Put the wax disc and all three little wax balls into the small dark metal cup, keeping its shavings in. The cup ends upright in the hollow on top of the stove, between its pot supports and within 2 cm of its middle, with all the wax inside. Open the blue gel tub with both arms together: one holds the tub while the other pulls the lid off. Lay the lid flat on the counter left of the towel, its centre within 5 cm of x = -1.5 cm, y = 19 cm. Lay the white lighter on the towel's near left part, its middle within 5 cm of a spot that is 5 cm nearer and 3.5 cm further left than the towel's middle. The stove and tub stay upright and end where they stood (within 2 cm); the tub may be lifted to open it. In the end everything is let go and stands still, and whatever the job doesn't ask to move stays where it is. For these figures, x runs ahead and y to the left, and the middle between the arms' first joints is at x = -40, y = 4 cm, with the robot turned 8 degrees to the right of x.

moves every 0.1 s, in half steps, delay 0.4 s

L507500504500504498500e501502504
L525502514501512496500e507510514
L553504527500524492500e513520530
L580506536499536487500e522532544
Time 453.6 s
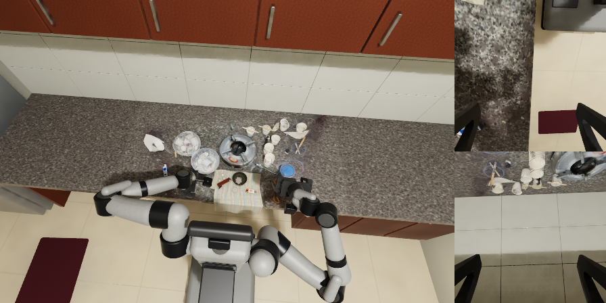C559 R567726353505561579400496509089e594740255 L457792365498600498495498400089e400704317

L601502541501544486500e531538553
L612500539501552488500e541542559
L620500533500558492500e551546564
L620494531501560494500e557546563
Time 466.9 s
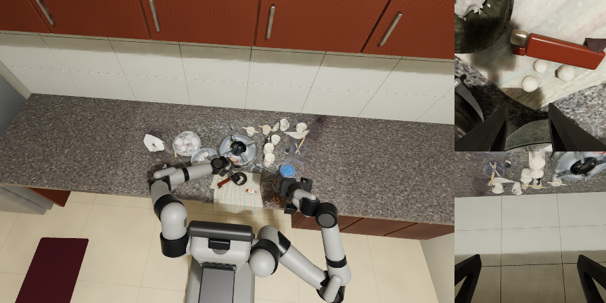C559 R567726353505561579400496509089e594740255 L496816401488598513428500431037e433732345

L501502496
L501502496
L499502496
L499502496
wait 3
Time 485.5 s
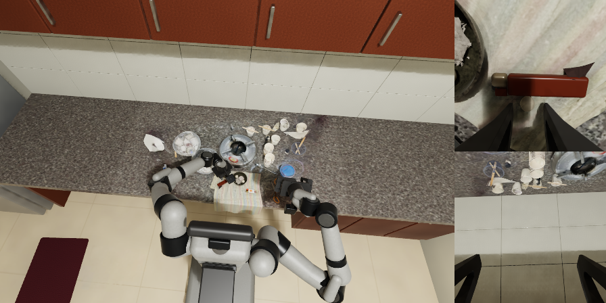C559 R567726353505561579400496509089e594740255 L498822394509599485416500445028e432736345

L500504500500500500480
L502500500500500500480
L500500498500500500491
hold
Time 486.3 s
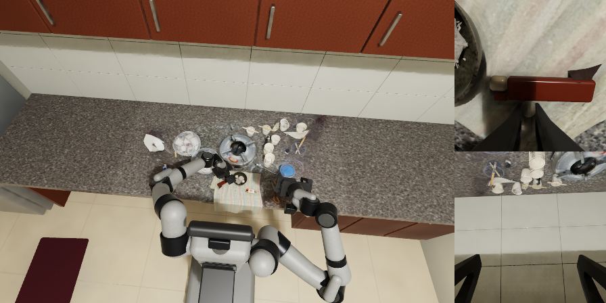C559 R567726353505561579400496509089e594740255 L498824395509599485416500445012e433737345

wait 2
L500478502
L498456508
L518452500503494505500
L540456495508488510500
L561476484510484511500
L565490487510482511500
L546494490508488508500
L536494494507490506500
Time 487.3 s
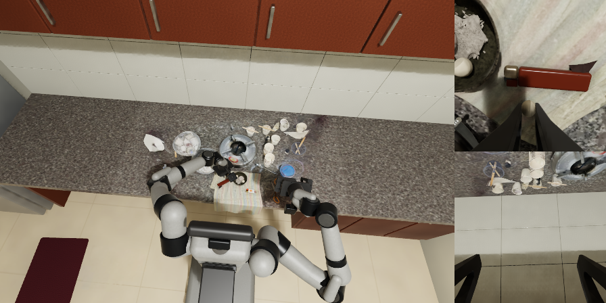C559 R567726353505561579400496509089e594740255 L500818396508599488419500441012e433735345

L532498497506488508500
L530500495506490508500
L529500492505494505500
L513500497503496505500
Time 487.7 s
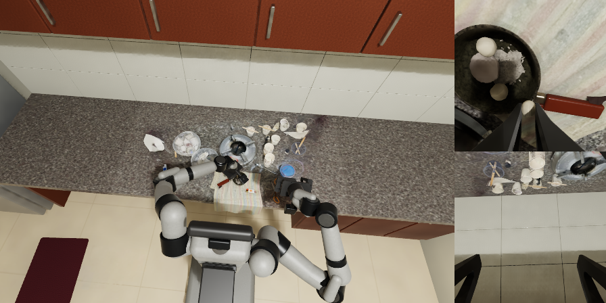C559 R567726353505561579400496509089e594740255 L511816393504600495427500432012e438736347

L504504499
L498512500
L496514499
L499514498
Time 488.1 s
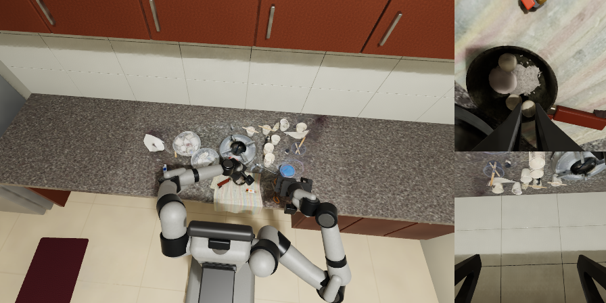C559 R567726353505561579400496509089e594740255 L517816392501600500431501427012e442737348

L502512499
L502514500
L502512500
L500508500500500500514
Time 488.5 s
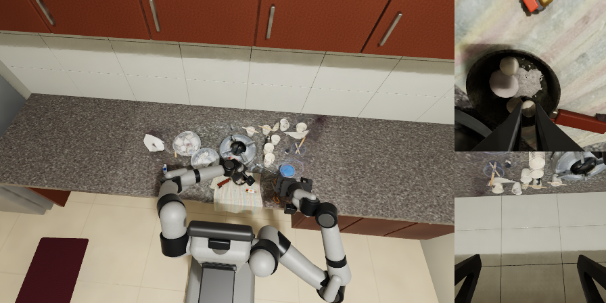C559 R567726353505561579400496509089e594740255 L517817392500600500432500427012e443737348

L500502500500500500508
hold
hold
hold
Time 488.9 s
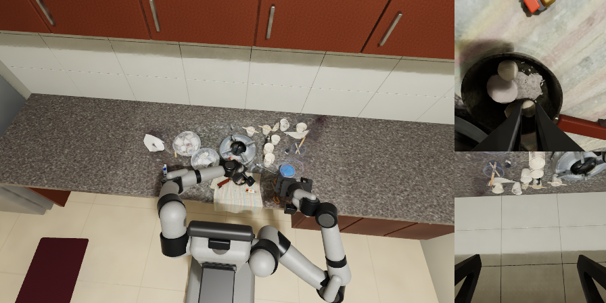C559 R567726353505561579400496509089e594740255 L517819392500600500432500426014e444738347

hold
hold
hold
hold
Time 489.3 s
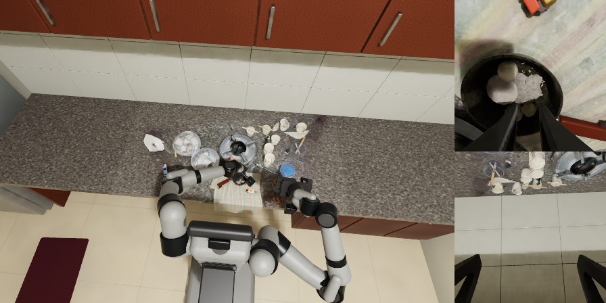C559 R567726353505561579400496509089e594740255 L517819392500600500432500426020e444739347

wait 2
L500484498502498500500
L501468496502496499500
L501462488510490494500
L492470484514482491500
L489482477517478488500
L489484477517476488500
L490484475517478488500
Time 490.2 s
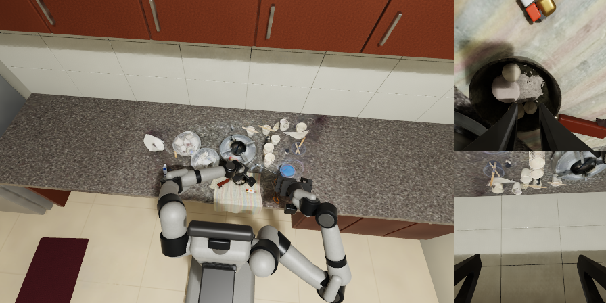C559 R567726353505561579400496509089e594740255 L519816391501600502433503425020e443738347

L492482475517478488500
L493500486510486492500
L495518495
L496520501
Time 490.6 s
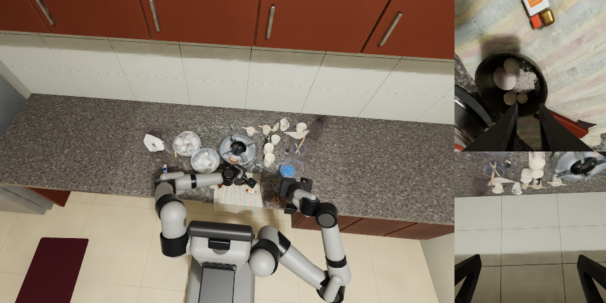C559 R567726353505561579400496509089e594740255 L518811387508599515446517418020e437738345

L495518503
L497514503
L498512501
L500510502
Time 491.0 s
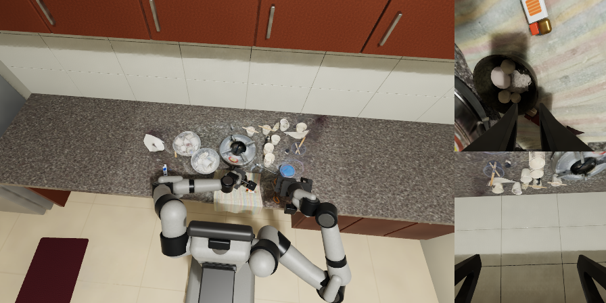C559 R567726353505561579400496509089e594740255 L518811384511597521453524415020e435741343

L501510502
L502510500
L501506502
hold
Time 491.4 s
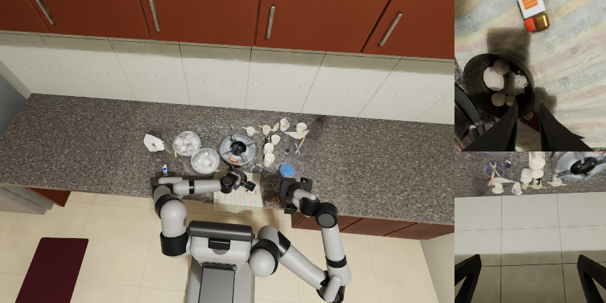C559 R567726353505561579400496509089e594740255 L516814384511597521454524415020e435742342

hold
hold
hold
L502508500
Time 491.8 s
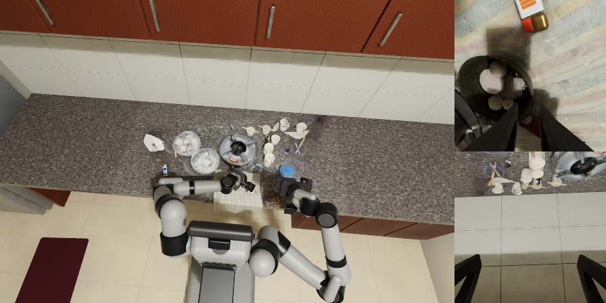C559 R567726353505561579400496509089e594740255 L516816384511597521454524415020e435743342

L502516500
L500518500
L500508500
L500506502
L500508502
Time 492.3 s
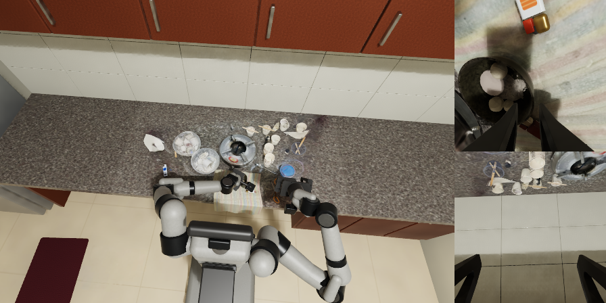C559 R567726353505561579400496509089e594740255 L517817384511597522454524415020e435743342

L500510502
L500510502
L501508502
L499504504500500500481
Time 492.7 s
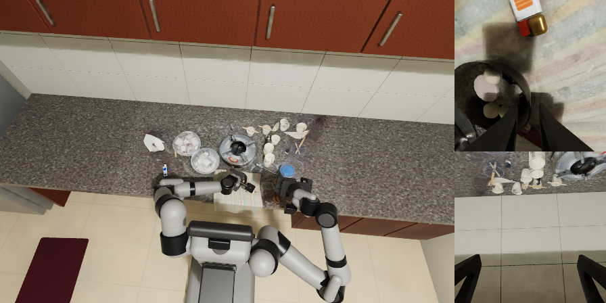C559 R567726353505561579400496509089e594740255 L517819384511597521453524415020e435745341

L501500504500500500481
L501498504500498500495
hold
hold
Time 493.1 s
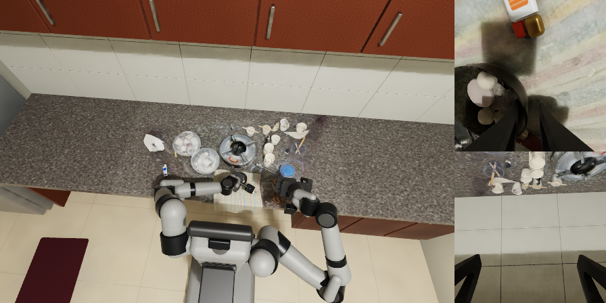C559 R567726353505561579400496509089e594740255 L517821384511597521453524415013e436746341

hold
hold
hold
hold
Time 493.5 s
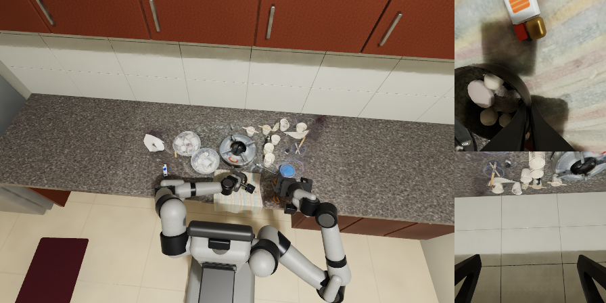C559 R567726353505561579400496509089e594740255 L517821384511597521453524415004e436745341

hold
L498476500
L498450500
L502416499500500500496
L496402499500496500496
L494402509500492500496
L494410517500492500496
L494444542501494502496
L494476560500494502496
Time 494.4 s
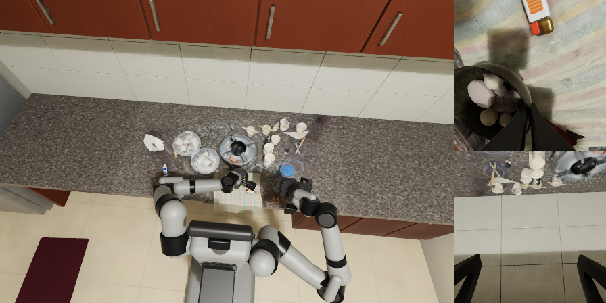C559 R567726353505561579400496509089e594740255 L518810385511597521455524414004e435741343

L492496558
L500496553498496500496
L505498557
L502498560498496500496
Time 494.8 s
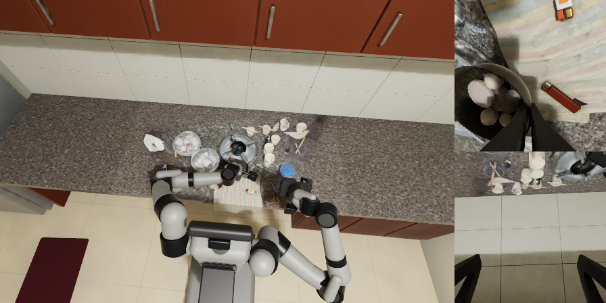C559 R567726353505561579400496509089e594740255 L517795391510597523460525412004e435733346

L501500558498496500496
L504500561498496500496
L504498559
L504498552498498501496
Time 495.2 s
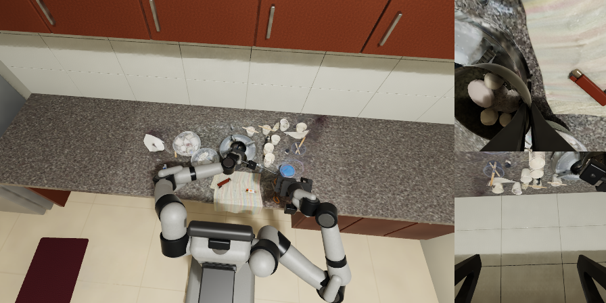C559 R567726353505561579400496509089e594740255 L515794405509597524464525410004e438733348

L505496548498498500496
L506492545
L504494536502498500496
L506496528
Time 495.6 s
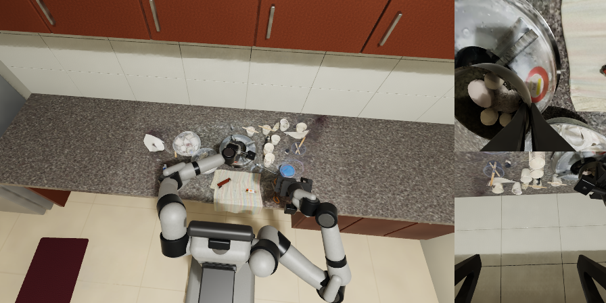C559 R567726353505561579400496509089e594740255 L515795418508597523467524409004e444733350

L506494516
L505500505
L504508501
L501512502
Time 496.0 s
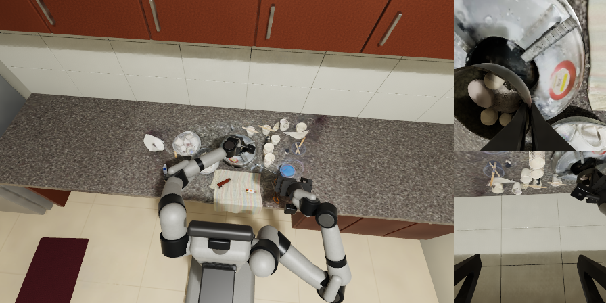C559 R567726353505561579400496509089e594740255 L514795426507597522470523408004e449732351

L502512500
L502512500
L504512501
L504512501
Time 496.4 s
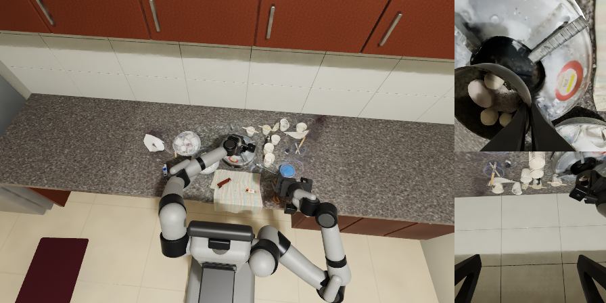C559 R567726353505561579400496509089e594740255 L515795428507597523470524408004e451732352

L504510501
L502506500
hold
hold
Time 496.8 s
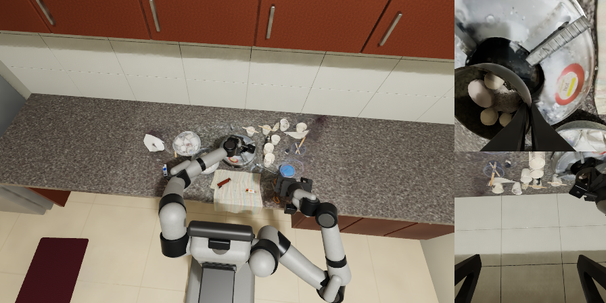C559 R567726353505561579400496509089e594740255 L515798428507597523470524408004e452733351

hold
hold
hold
hold
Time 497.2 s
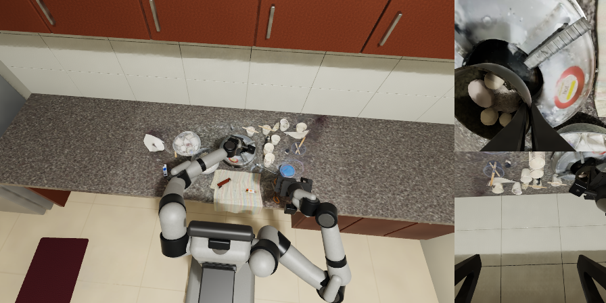C559 R567726353505561579400496509089e594740255 L515799428507597523470524408004e452734351

hold
L507504504
L515508506
L514516501
L511522498
L502528500
L500524500
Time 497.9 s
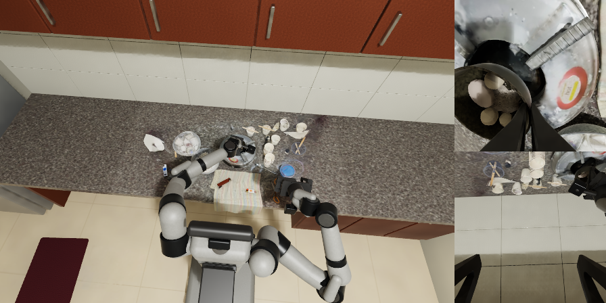C559 R567726353505561579400496509089e594740255 L515799428507597523469524408004e453734351

L502516500
L504508499
L504506501
L502508500
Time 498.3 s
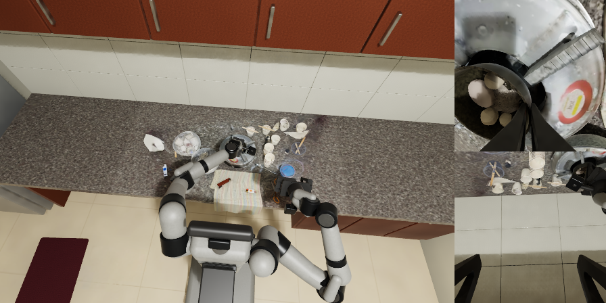C559 R567726353505561579400496509089e594740255 L517804428507597523469524408004e455736351

L502510500
L502510500
L502510500
L504506501
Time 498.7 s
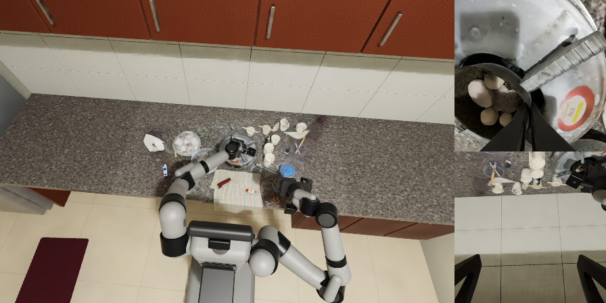C559 R567726353505561579400496509089e594740255 L517806428507597523469524408004e456737351

L504504501500500500514
L502500500500500500509
L504498499500500500507
hold
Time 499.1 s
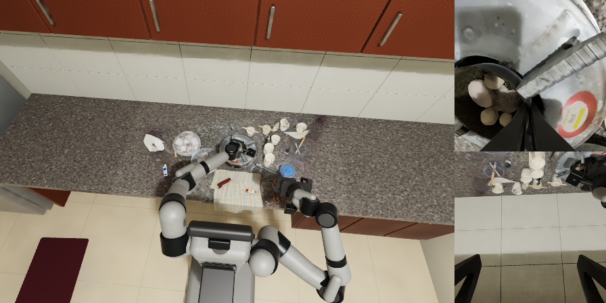C559 R567726353505561579400496509089e594740255 L517808428507597523469524408004e457738351

hold
hold
hold
hold
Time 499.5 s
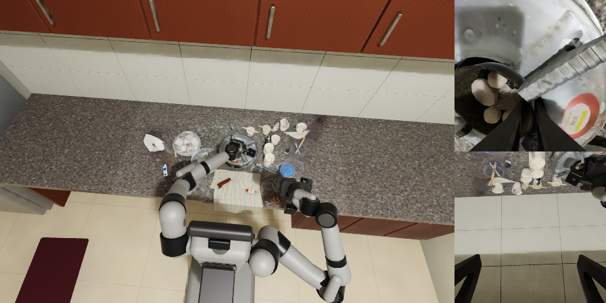C559 R567726353505561579400496509089e594740255 L517808429507597524469525408013e457738351

hold
hold
hold
hold
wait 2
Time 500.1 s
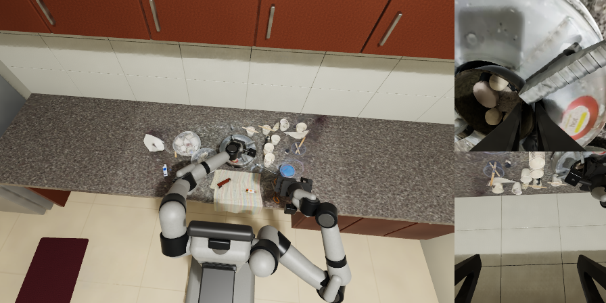C559 R567726353505561579400496509089e594740255 L518808428507597524469525408013e457738351

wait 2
L498484500
L497466497
L493452488
L486450482
L471460466
L459468455
L459476455
L469484474
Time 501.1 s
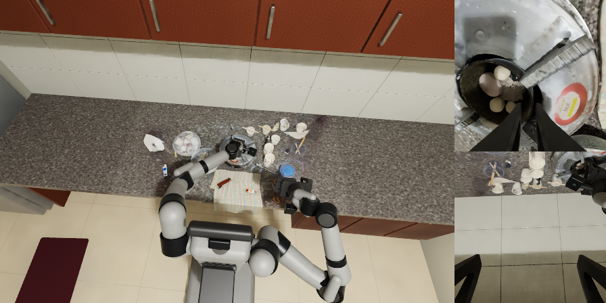C559 R567726353505561579400496509089e594740255 L517802426507597523468524408013e453736351

L476486478
L481484475
L483486475
L484488482
